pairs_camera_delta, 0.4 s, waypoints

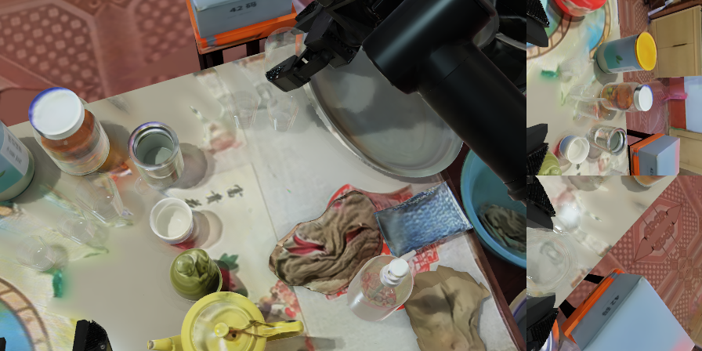R 28 -182 964, -51 4 86, 43 -85 30, 69. L -255 173 756, -18 -52 83, 98 -20 9, 82. Camera 977, 0 -34 -94

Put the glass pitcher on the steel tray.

R: position x=+69 y=-46 z=+38 rotation rx=-0.1 ry=+3.4 rz=+9.5 grip=-14
